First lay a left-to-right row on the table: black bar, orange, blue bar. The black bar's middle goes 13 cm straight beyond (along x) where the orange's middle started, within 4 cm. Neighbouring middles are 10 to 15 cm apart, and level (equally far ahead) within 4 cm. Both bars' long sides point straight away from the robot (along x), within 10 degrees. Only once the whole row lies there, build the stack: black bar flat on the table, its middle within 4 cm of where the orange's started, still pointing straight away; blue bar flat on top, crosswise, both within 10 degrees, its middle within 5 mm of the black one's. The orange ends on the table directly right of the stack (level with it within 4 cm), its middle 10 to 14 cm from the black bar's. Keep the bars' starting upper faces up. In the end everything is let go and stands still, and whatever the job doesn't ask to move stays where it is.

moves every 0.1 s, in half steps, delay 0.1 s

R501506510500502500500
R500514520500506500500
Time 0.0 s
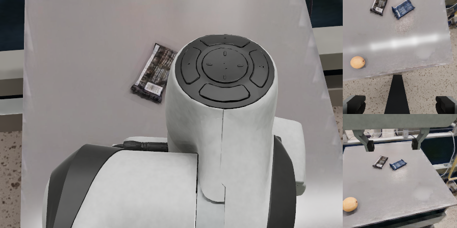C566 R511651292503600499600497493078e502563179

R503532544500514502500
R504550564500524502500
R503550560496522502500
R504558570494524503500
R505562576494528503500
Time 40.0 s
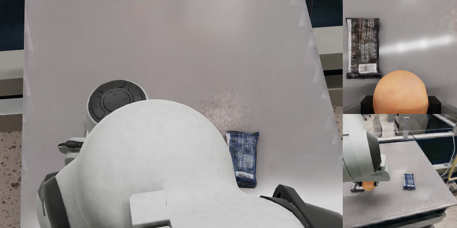C566 R485709316499600501600501492054e503568250

R553514542
R560522547
R558526545
R554526544
R547534539
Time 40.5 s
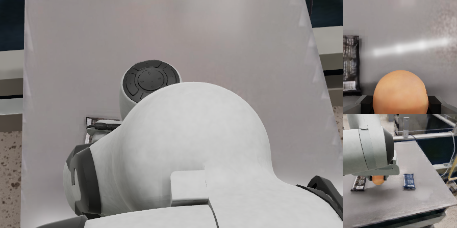C566 R495710324499600502600501492054e506570254

R536538532
R529540525
R522536519
R518534514
R514530512
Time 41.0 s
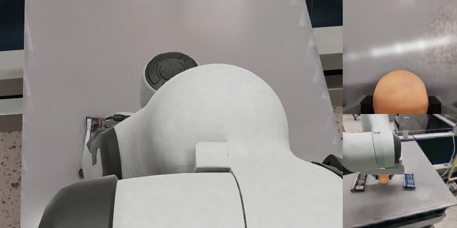C566 R500715328499600500600501492054e508574259

R511530509
R509526509
R507524509
R507524507
R507522507
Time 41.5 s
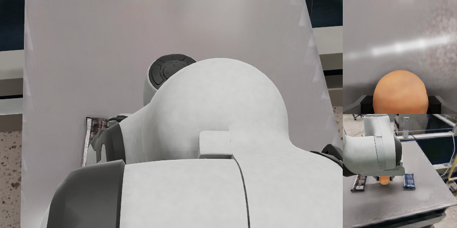C566 R500718328498600499600501491054e509576261

R507520507
R507516507502498496525
R507514509502498496525
R507512509502498496517
R507512507
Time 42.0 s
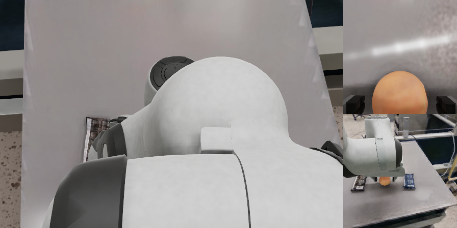C566 R500719328498600499600502491080e509577262

R505512505
R500510504
R498506502
hold
hold
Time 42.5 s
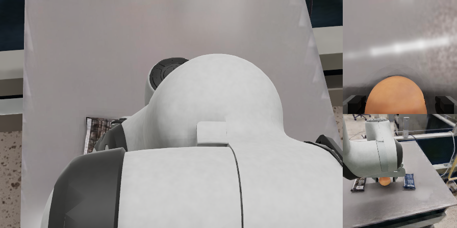C566 R501721329500600500600500493077e509578264

R500496500
R502496498
R502496498
R502496498
R502496498
R502496498
R502496498
R502496498
R502496498
R502496498
R502496498
R502496498
R502484498
R502472498
R494442497
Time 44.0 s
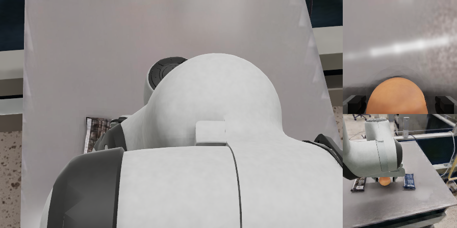C566 R501720330500600500600500492077e508577263

R485416494
R454420487
R427432482
R411452476
R398474476
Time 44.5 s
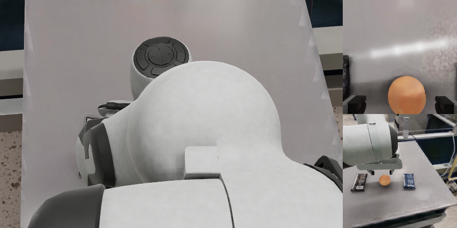C566 R495708331501600502600499493077e506572257

R394490476
R393496481496502502500
R423500483
R432506488
R441512493
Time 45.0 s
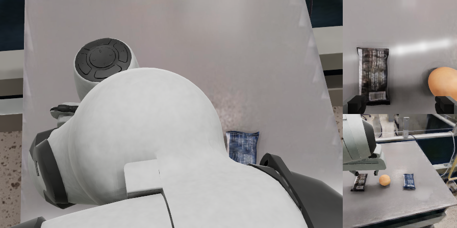C566 R478707329501600502600499493077e500571255

R443518495
R443522499
R448524502
R458526505
R471530508
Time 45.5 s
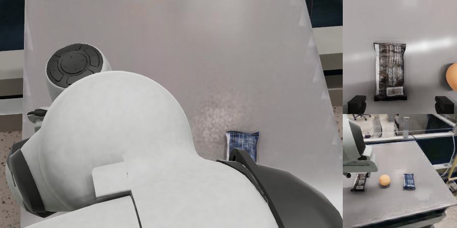C566 R471708327501600502600500492077e498571255

R479534507
R485536508
R485538508
R485538510
R483536510
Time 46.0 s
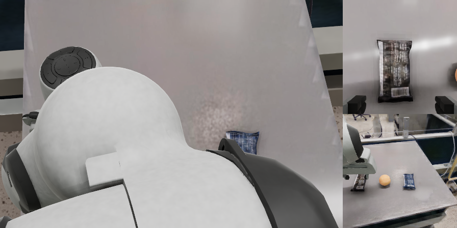C566 R469711327501600500600500492077e497573257

R485530510
R487526510
R489520509
R489518509
R489518509
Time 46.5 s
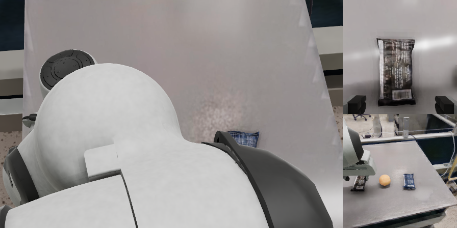C566 R468712327500600500600500492077e496574259

R489518509
R491516507
R493514505
R496508502
hold
hold
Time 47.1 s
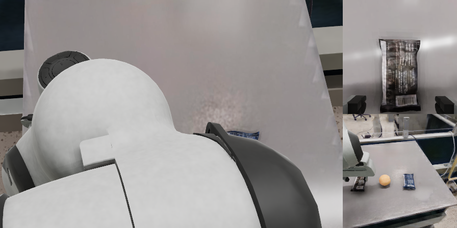C566 R466715328500600500600500492077e495576261

R502494500
R502494498
R502494498
R502494498
R502494498
R502494498
R502496498
R502494498
R501502508
R502508520
R501526526
R502546530
R499558524
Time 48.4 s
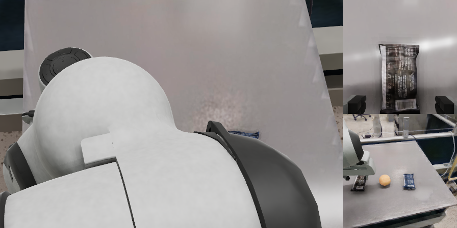C566 R467715330500600501600500492077e495577262

R496566519
R493558513
R491548509
R491536509
R493528509
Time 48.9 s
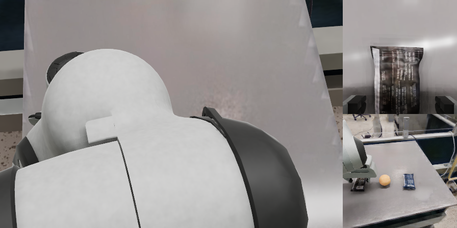C566 R467722331500600500600500492077e494581267

R495522509500500500495
R495518507500500500495
R495518507500500500495
R495518507498500500495
R495518507498500500495
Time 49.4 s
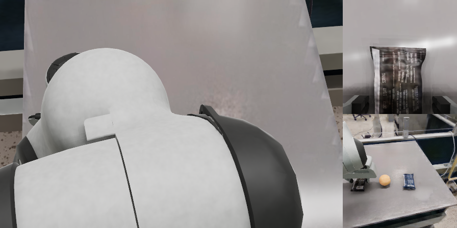C566 R467723332500600500600500492064e494582268

R497514504498500500495
R498508502500500500495
R500502500500500500495
R500498500500500500495
R500498498500500500495
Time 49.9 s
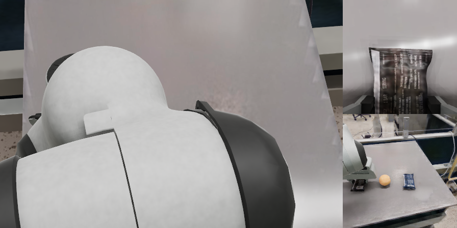C566 R466725333500600500600500492053e493584269

R500498498500500500495
R500498498500500500495
R502498498500500500495
R502498498500500500495
R502490498500500500509
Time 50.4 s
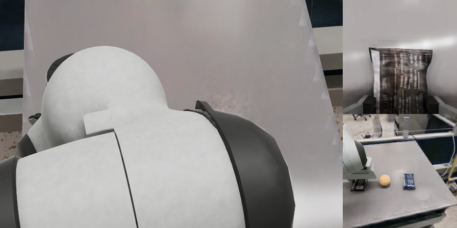C566 R466725333500600500600500492050e493584269

R502482498
R501466494
R501452490
R500448484
R501448476
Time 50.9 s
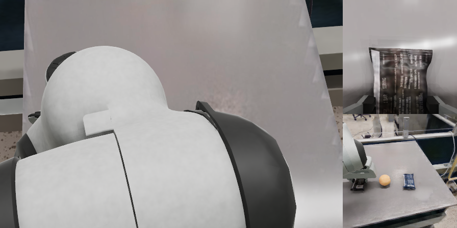C566 R466723334500600501600500492050e494583268

R503458471
R503466471
R503474473
R503478475
R503480477
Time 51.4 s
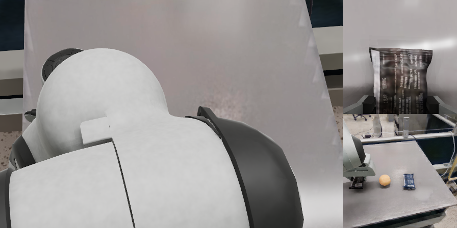C566 R466720333500600502600500493050e494580266

R503478477
R502480482
R503482488
R503490494
R504498498
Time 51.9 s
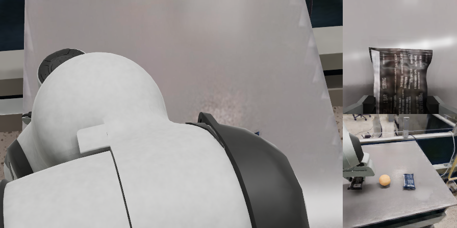C566 R466717330501600500600499492050e494578264

R504504502
R502506504
R498506504
R497506504
R497506504
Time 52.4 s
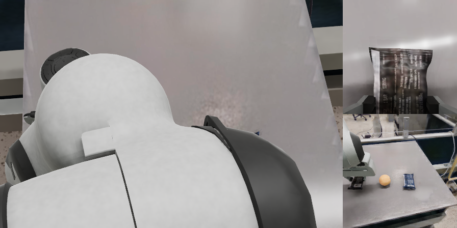C566 R467717330501600500600499492050e495578263

R497506504
R498506504
R498506504
R498506504
R498498498500500500506
R497488490
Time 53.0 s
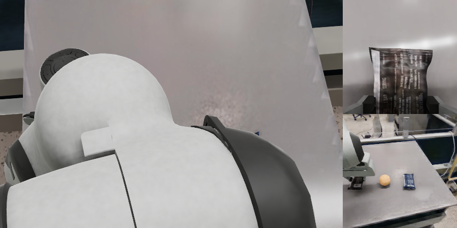C566 R467717330501600500600499492050e495577263

R496484462
R494482432
R498482434
R498480418
R497478408
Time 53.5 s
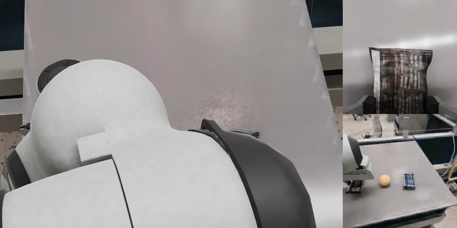C566 R466718323500600498600500494050e494576261

R496480400506504499500
R494484396506504499500
R496488402506504499500
R500490415506504499500
R503488441506504497500
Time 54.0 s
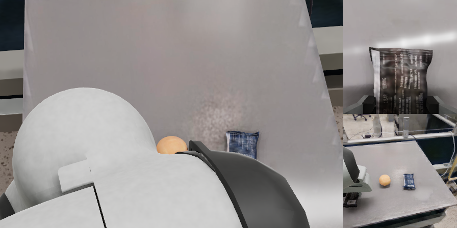C566 R464719306499600497600501494050e493573257

R505494457506502497500
R504498469506502497500
R503502473506502497500
R503504475506502497500
R502508482506502497500
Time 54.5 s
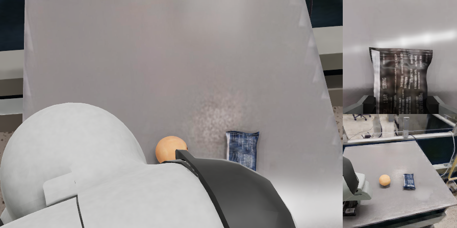C566 R464721301500600498600500494050e491572255

R501512488
R499514492
R499518494
R500518496
R500516496
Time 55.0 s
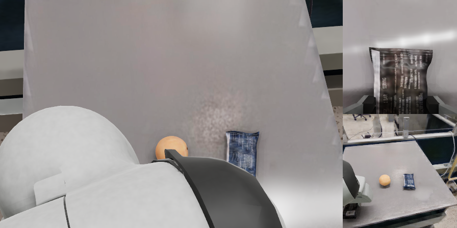C566 R465722299500600498600500494050e490573256

R498514498
R496510500504502500529
R496506500504502500529
R496504500504502500519
R496504500
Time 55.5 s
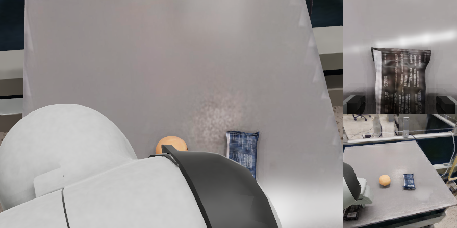C566 R465724299500600498600500493080e489574257

R496504500
R498504500
R498504500
hold
hold
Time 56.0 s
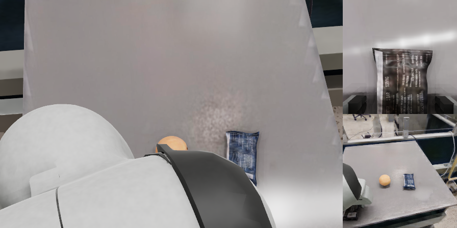C566 R464724299500600500600500493076e489574257

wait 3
R500488500
R500476500
R507450505
R513422510
R535410526
R559408535
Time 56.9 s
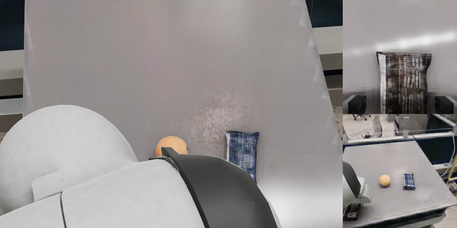C566 R464721301500600501600500492076e490573255

R571418538
R579440539
R579456541
R575470541
R574478548
